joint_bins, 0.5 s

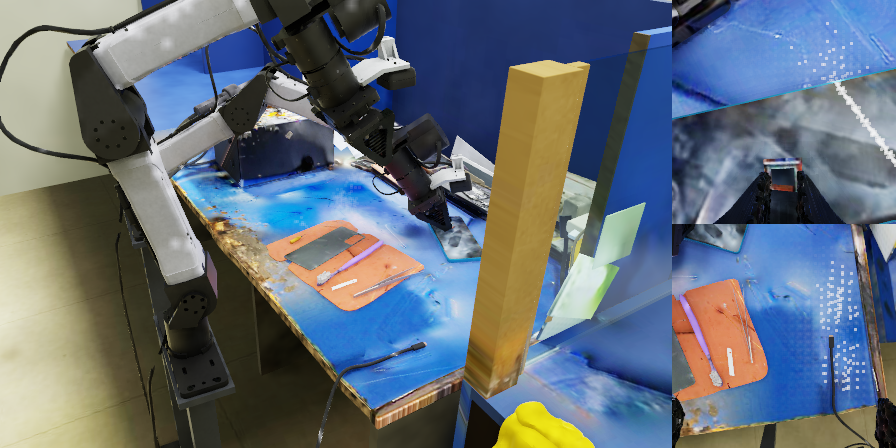R joints -14 76 99 -84 -6 -11, 273 -279 308, 49 -1 -87, -3 -100 0, 94. L joints -31 148 127 -32 0 0, 550 -103 26, 52 -31 -80, -52 -86 0, 16. Camera -76 -936 606, 36 79 -50, 91 -42 0

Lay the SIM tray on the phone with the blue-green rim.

128 128 128 128 128 128 255 128 129 130 127 129 130 98
